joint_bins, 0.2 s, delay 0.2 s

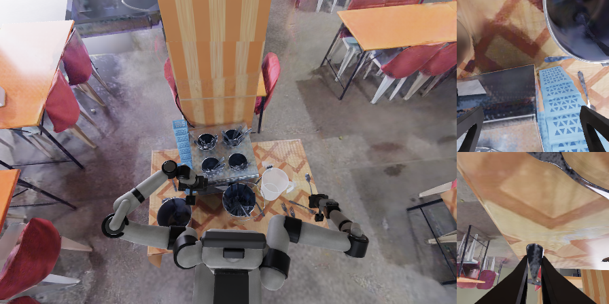R joints 13 98 -20 -106 -103 -4 3, 360 -464 79, 59 3 -81, -9 100 -3, 12. L joints 51 114 81 -133 13 -49 -82, 307 188 268, 1 1 -100, -2 100 1, 89. Camera -121 23 1398, 50 0 -87, 4 -100 2

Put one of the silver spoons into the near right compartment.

123 130 126 122 138 127 121 0 128 128 128 128 128 128 128 254
